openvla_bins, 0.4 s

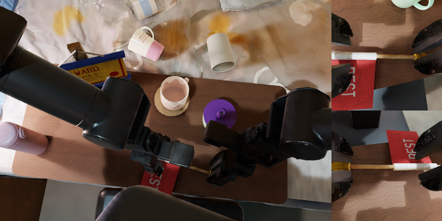R 134 178 793, -38 45 81, 27 -78 56, 14. L -9 134 797, 27 33 91, -28 93 -25, 33. Camera 925, 0 -26 -97

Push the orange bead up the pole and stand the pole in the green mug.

128 128 128 128 128 128 0 111 117 106 128 128 128 107
